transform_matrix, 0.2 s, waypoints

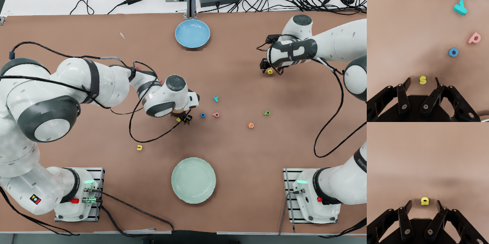R 578 -415 19, 0 -1 -100, 4 -100 1, 76. L 316 71 14, -1 0 -100, -56 -83 0, 76. Camera -50 22 1040, 32 3 -95, 0 -100 -3
right matrix: 0.999 0.042 -0.003 0.578 0.042 -0.999 -0.008 -0.415 -0.004 0.008 -1.000 0.019; gripper: 0.076
left matrix: 0.828 -0.561 -0.005 0.316 -0.561 -0.828 -0.001 0.071 -0.004 0.004 -1.000 0.014; gripper: 0.076

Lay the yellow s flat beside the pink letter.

right matrix: 0.999 0.047 -0.003 0.581 0.047 -0.999 0.004 -0.415 -0.003 -0.004 -1.000 0.015
left matrix: 0.827 -0.562 -0.004 0.316 -0.562 -0.827 0.000 0.071 -0.003 0.003 -1.000 0.014
